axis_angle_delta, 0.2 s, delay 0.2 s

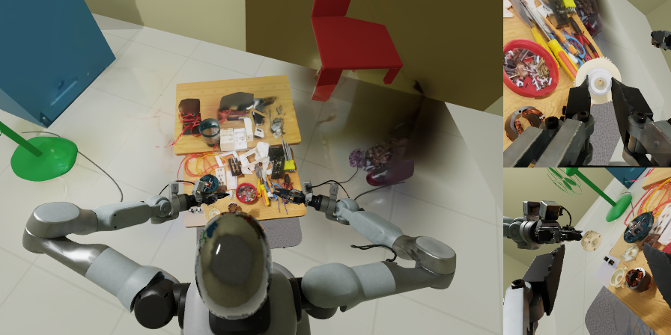R 404 -155 218, 34 94 -7, 57 -26 -78, 62. L 414 62 183, 30 -87 -39, -53 -49 69, 17. Camera -19 -21 1247, 47 -3 -88, -4 -100 1

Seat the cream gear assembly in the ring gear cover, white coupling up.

right position: -0.1 -4.5 0.4; rotation: -0.72 -0.68 0.16 16.7; gripper: 6.2
left position: -1.2 2.3 -2.6; rotation: 0.97 -0.10 -0.23 17.5; gripper: 0.3
